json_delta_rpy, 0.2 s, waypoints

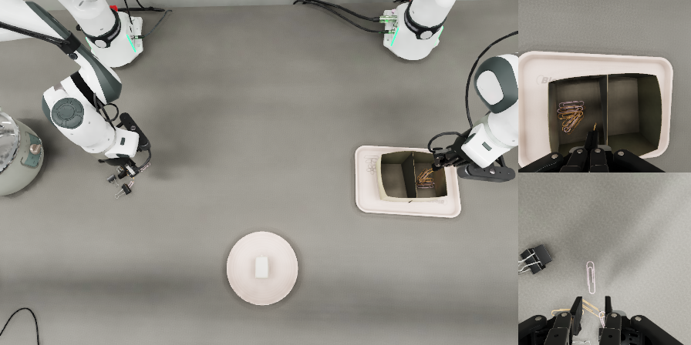R 464 -393 53, -1 2 -100, 77 64 0, 28. L 502 485 140, 3 -23 -97, -2 -97 23, 2. Camera 835 42 1035, -34 -4 -94, -1 100 -4

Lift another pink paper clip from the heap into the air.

{"right": {"position": {"x": -1.3, "y": -8.6, "z": -2.8}, "rotation": {"roll": -1.0, "pitch": -0.9, "yaw": 2.4}, "grip": 0.31}, "left": {"position": {"x": -14.1, "y": 12.6, "z": 1.2}, "rotation": {"roll": 1.0, "pitch": 1.4, "yaw": -0.3}, "grip": 0.00}}
